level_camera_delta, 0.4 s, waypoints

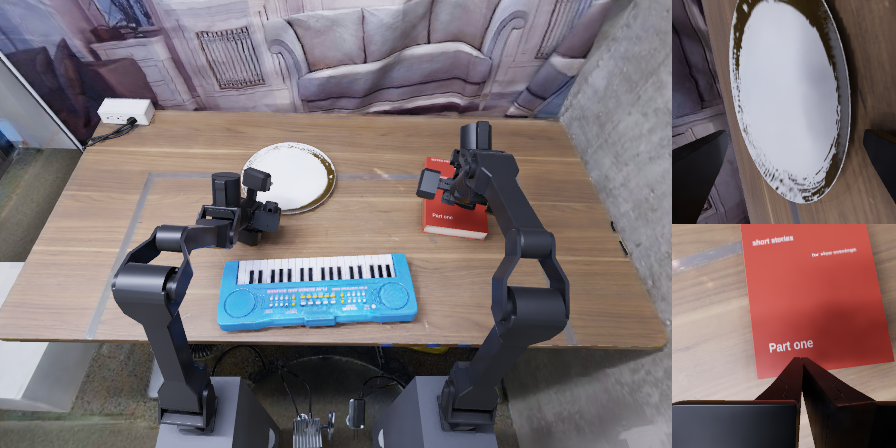R 293 686 543, 11 89 44, 96 2 -27, 0. L -155 768 595, 33 54 77, -21 84 -50, 84. Camera 822, 2 83 56, 100 -3 0

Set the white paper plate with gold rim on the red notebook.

R500500500500500500501 L499512500500500500502
